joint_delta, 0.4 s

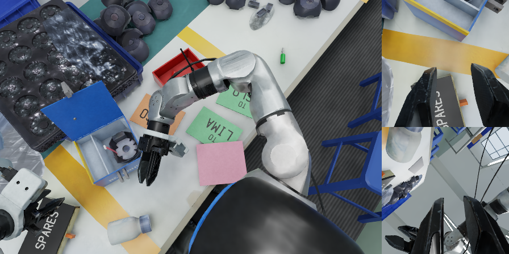R joints -77 -52 84 3 -86 -19 -57, 213 26 150, -36 91 -23, -76 -14 64, 17. L joints -105 64 -103 36 -51 7 -80, 349 166 159, 4 -47 -88, -100 -8 0, 30. Camera 102 10 690, 18 -25 -95, -82 -57 0

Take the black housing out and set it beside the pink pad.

R258630670678455345519499 L500500500500500500500501
